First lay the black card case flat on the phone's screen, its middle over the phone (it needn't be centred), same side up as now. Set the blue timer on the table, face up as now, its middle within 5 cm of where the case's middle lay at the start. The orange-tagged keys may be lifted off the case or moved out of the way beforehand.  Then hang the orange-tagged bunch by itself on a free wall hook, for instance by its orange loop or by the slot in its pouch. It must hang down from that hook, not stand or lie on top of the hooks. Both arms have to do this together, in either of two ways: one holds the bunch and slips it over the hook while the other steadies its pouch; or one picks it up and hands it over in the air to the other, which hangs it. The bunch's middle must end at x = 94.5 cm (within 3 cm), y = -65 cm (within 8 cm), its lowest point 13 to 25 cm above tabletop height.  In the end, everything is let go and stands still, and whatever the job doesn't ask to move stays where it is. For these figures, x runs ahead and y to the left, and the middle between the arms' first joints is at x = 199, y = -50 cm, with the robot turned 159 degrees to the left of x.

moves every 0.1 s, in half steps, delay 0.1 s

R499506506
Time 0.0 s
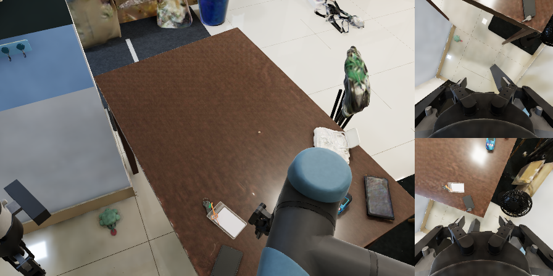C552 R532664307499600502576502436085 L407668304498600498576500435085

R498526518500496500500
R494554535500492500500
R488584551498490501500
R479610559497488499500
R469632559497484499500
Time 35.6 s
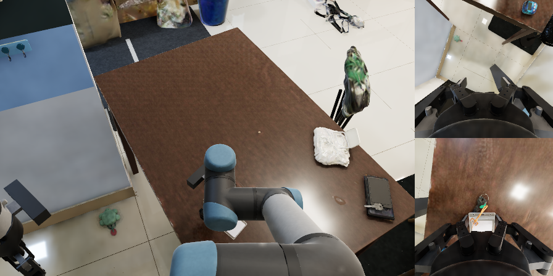C552 R505739363500600500567500574063 L407668304498600498576500435085

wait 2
R501488497499500503490
R501476497499498506490
R500466500498498508490
R499464503499498510490
R499462503501500509490
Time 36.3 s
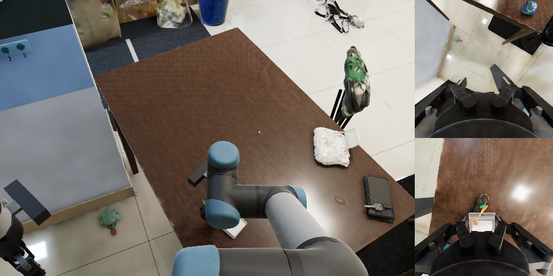C552 R505735363496600499567503574063 L407668304498600498576500435085

R501472502
R501472502501498516490
R501470502500494529490
R499462503498494540490
R498462501498494540490
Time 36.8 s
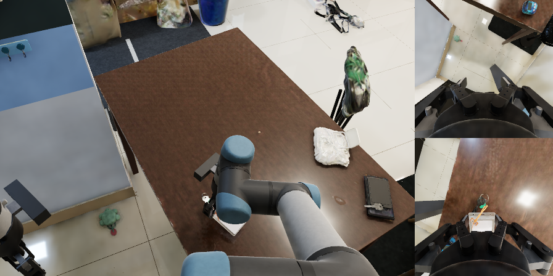C552 R504730363482598498564513576063 L407668304498600498576500435085

R498462501499494539490
R500462500499494539490
R501462502499494539490
R501460502499494539490
R501462502499494539490
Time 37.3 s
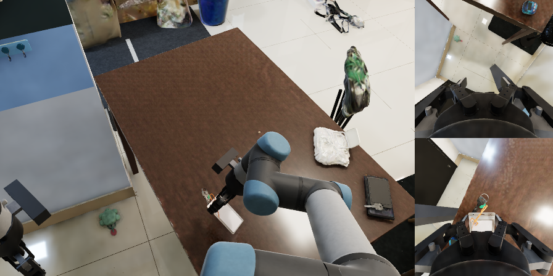C552 R504722362452588494553534578063 L407668304498600498576500435085

R501462502499494539490
R502476503499496524490
R502488503499498510490
hold
hold
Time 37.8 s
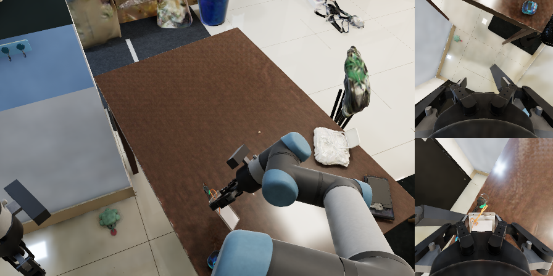C552 R504717362436576492542544579063 L407668304498600498576500435085

R500498500
R501498494499496503490
R502500489497492507490
R502498482493488512490
R503496476491486516490
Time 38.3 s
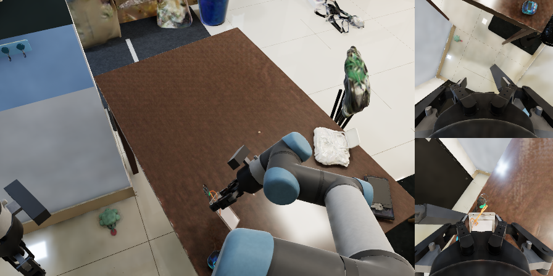C552 R504717361434575488539546580063 L407668304498600498576500435085

R504492471489484519490
R505488468489484524490
R504482466490484528490
R504476466491484533490
R504468466491484537490
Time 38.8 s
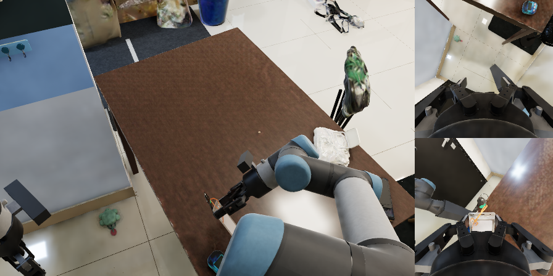C552 R504715353425560474519558579063 L407668304498600498576500435085

R505458468491486540490
R507450471493490543490
R509442477494494542490
R512438482496498544490
R514432488497500543490
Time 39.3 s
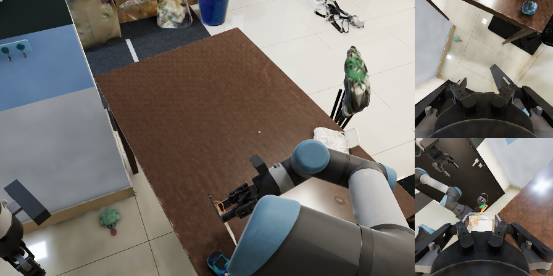C552 R505704346412531463492565575063 L407668304498600498576500435085

R516430494497504543490
R516430502498508540490
R518434505498510537490
R518438509499510534490
R519442511500510529490
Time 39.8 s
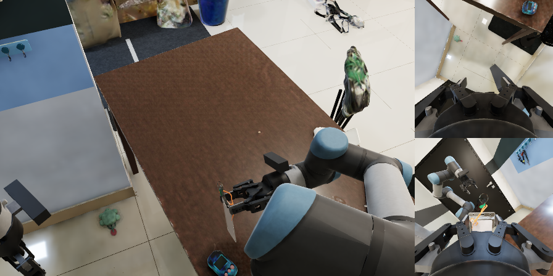C552 R509688345406501467474561575063 L407668304498600498576500435085

R519448514499510524490
R516458513501510519490
R512470511500508514490
R509482506501506509490
R505492504
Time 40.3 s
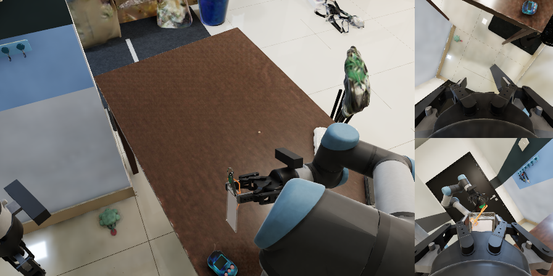C552 R512678348405485473470557577063 L407668304498600498576500435085

hold
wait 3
L502500503
L509502511502500499500
L520504523504498495500
L531506535506496491500
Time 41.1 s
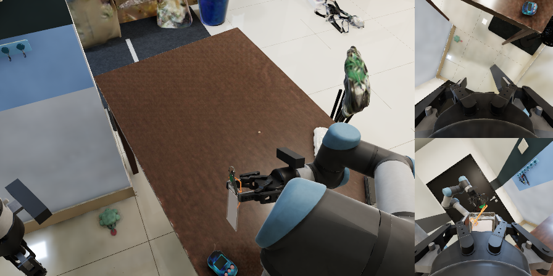C552 R512678348405484474470556577063 L408668305499600498576500436085

L542510544508496490500
L551514555511494488500
L562516564512494485500
L569516572512494482500
L579518575513494479500
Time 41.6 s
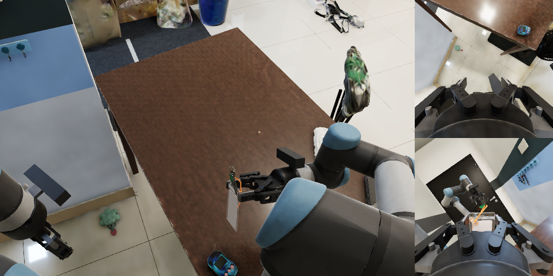C552 R512678348405484474470556577063 L418670317508599506579497439085

L585516578514494478500
L591518579515494476500
L597518580514494474500
L601518579514494471500
L603518575513496469500
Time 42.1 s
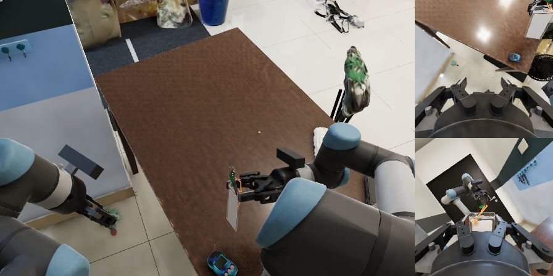C552 R512678348405484474470556577063 L439673335526595519581489442085

L605518572515496468500
L605518564514498467500
L607518556514498467500
L604516548511500466500
L602516541511502466500
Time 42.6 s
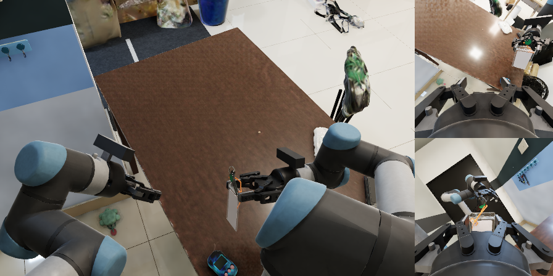C552 R512678348405484474470556577063 L463676351549582531577476442085

L598516531511504466500
L594514522509504467500
L590514512509506467500
L582514503508506468500
L576514495508508468500
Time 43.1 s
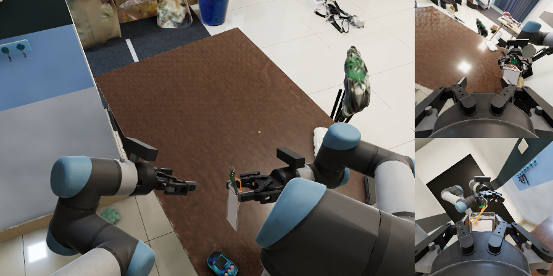C552 R512678348405484474470556577063 L484678357570563535567461437085

L569514488506508469500
L562516481506510469500
L554516473506510472500
L547516469505512475500
L540516466504512478500
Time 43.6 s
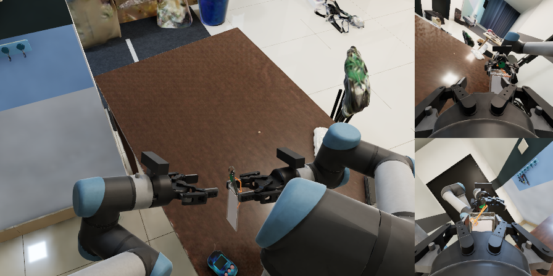C552 R512678348405484474470556577063 L498680353585542533552451430085

L534516465503512479500
L529516464504510481500
L523514466503510483500
L517514467503508486500
L514512471502508489500
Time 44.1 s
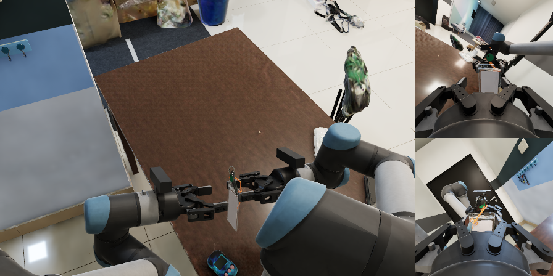C552 R512678348405484474470556577063 L505683346593526527537447424085

L511512476502506492500
L508510483500506493500
L504508488
L503506493
L501504497
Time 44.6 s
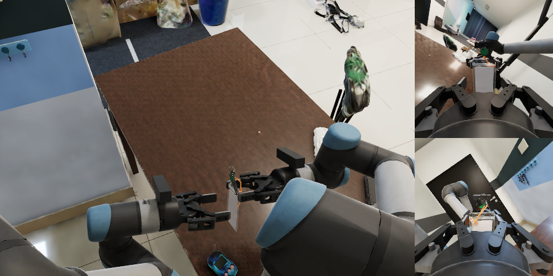C552 R512678348405484474470556577063 L507684342595520523531445422085

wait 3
L506502501
L511502502
L515502504
L512502504
L512502504
L511502505
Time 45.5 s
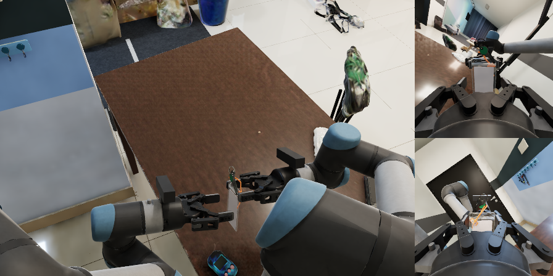C552 R512678348405484474470556577063 L509685342595521523531445422085

L511502505
L509500503
L509500503
L508500504
L508500504
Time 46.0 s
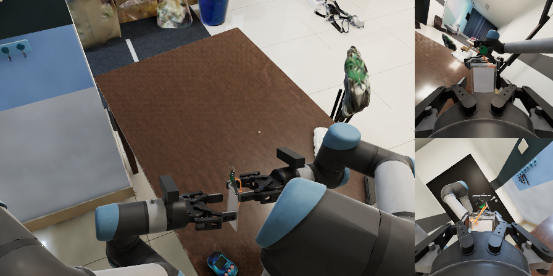C552 R512678348405484474470556577063 L511685342595521523531445422085

L507500503
L507500503
L507502503
L507502503
L507502503
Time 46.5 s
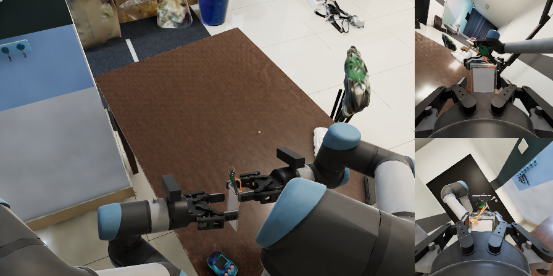C552 R512678348405484474470556577063 L512685343595521523531445422085

L507500503
L508500504
L508500504
L505500504
L504500502
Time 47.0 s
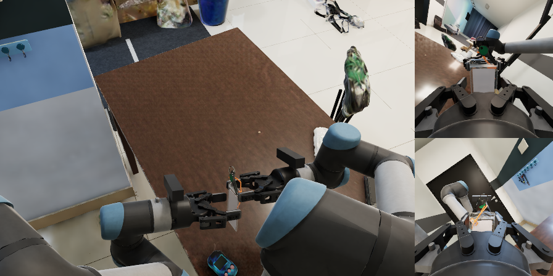C552 R512678348405484474470556577063 L513685343595521523531445422085

hold
hold
hold
hold
L500500500500500500460
L500500500500500500460
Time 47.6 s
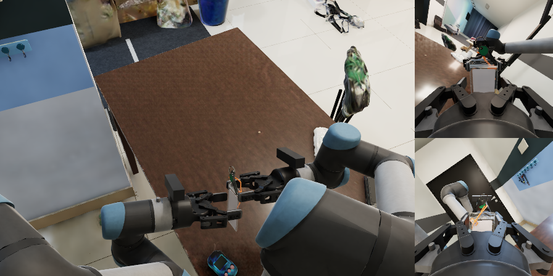C552 R512678348405484474470556577063 L514685343595521523531445422085

L500500500500500500460
L500500500500500500460
L500500500500500500460
L500500500500500500460
L500500500500500500460
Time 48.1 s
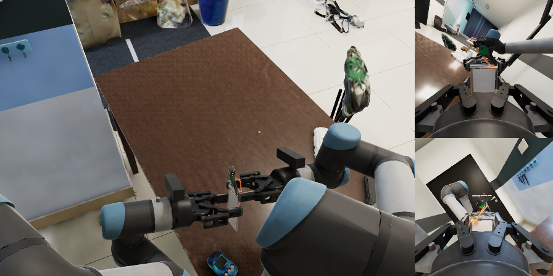C552 R512678348405484474470556577063 L514685343595521523531445422064

hold
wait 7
R500500500500500500522
R500500500500500500522
R500500500500500500522
R500500500500500500517
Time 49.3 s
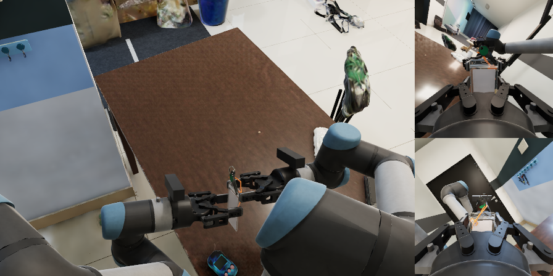C552 R512678348405484474470556577074 L514685343595521523531445422064

hold
hold
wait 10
R534498511
R598494528
R625494532
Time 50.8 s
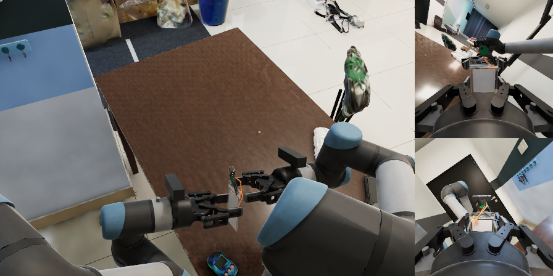C552 R516677349405484474470556577085 L514685343595521523531445422064

R584496518
R527500504
hold
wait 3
L493500519500496500490
L474502570501482502490
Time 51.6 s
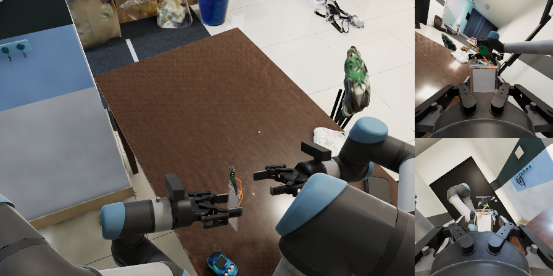C552 R529677353405484474470556577085 L514685344595521523531445422064

L440502644505462504490
L392504714508442509490
L339502763509426513490
L379500679504448509490
L340496689505442511490
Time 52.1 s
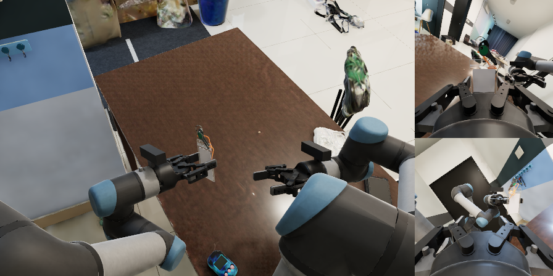C552 R529677353405484474470556577085 L493686382579524557560451437064

L276494712506430513490
L300492684505438511490
L267490662503436512490
L212484656503426515490
L244484635504436514490
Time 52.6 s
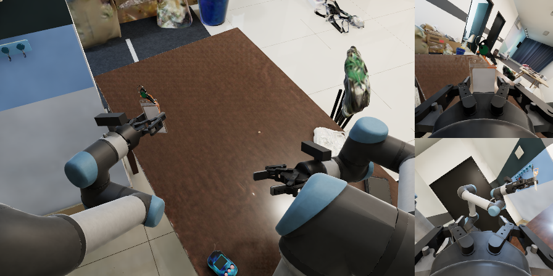C552 R529677353405484474470556577085 L449684422542527587587459471064

L238482598502438513490
L214480575501434516490
L248480562502442513490
L276484532501450512490
L285482513499454510490
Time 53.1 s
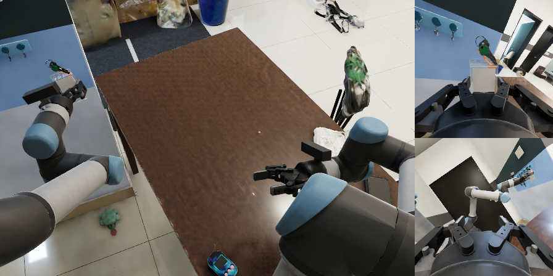C552 R529677353405484474470556577085 L389680443492527596594470517064

L250476508499446510490
L345486495500466507490
L430494496499484503490
L482500498
hold
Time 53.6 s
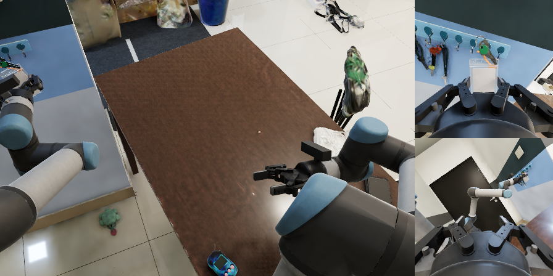C552 R529677353405484474470556577085 L354677444465526590588475541064

hold
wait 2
L496498508
L494498516499500498490
L492498520
L492500517
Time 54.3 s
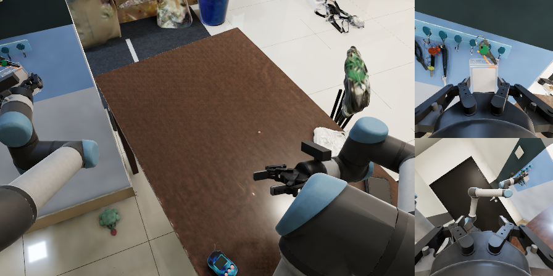C552 R529677353405484474470556577085 L353676446465527590587475542064

L494502516497500499490
L496502515
L494502513
L494504513
L495504511497500499490
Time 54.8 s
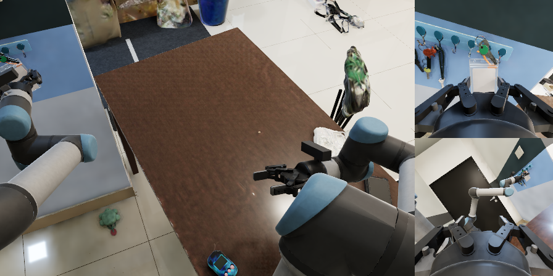C552 R529677353405484474470556577085 L352676449465528589587475542064

L497504509
L497504509
L497500509
L496500508499502498490
L497502507
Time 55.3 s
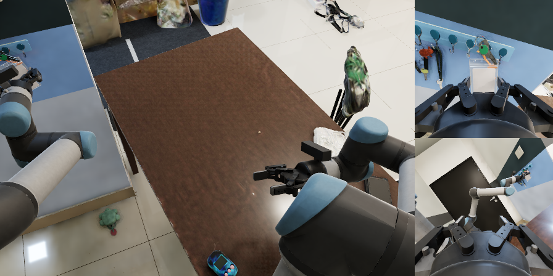C552 R529677353405484474470556577085 L351676451465529589587475542064

L497502507
L497500507
L497502507
L497504507
L497504507
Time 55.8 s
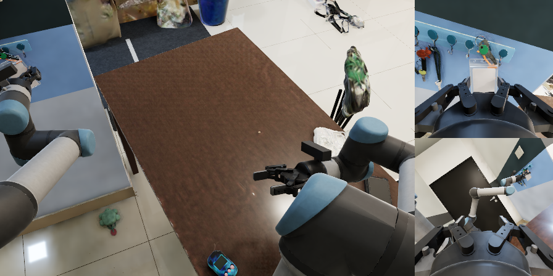C552 R529677353405484474470556577085 L351676453466530589587475542064

L497502507
L497504507499500498490
L497504507
L496504505
L498504504
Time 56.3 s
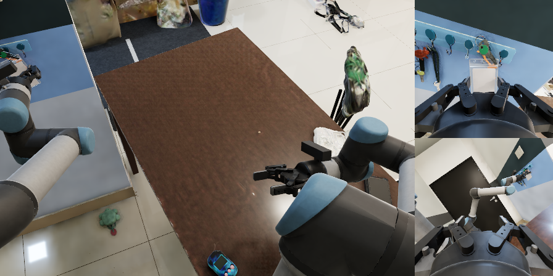C552 R529677353405484474470556577085 L350675454466530589587474542064

L498504504
L499504503
L499504503
L500504500
L500504500
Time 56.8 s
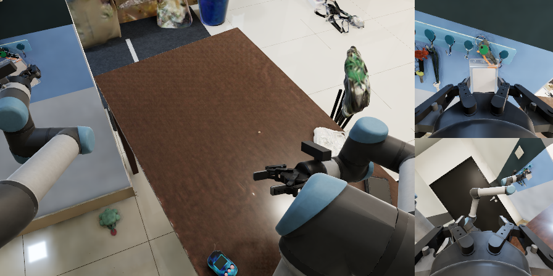C552 R529677353405484474470556577085 L350676454466530589587474542064

L500504500
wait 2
L500506500
L500510500
L500514500
L500512500
L500512500
L500510500
L500512500
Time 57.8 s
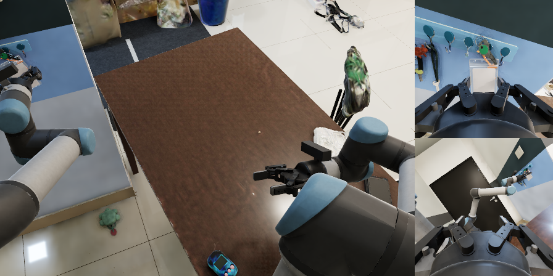C552 R529677353405484474470556577085 L350677454466530589587474542064

L500510500
L500510500
L500508500
L500508500
L500506500
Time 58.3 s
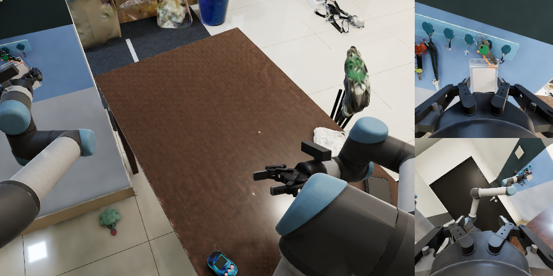C552 R529677353405484474470556577085 L350679454466530589587474542064

L501506497
L501504494
L503504493
L501502494
L499500496
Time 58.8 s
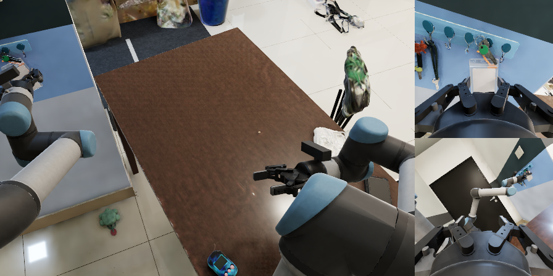C552 R529677353405484474470556577085 L350679454466530589587474542064

L501498494
L501498494
L502496492
L503496493
L503498493
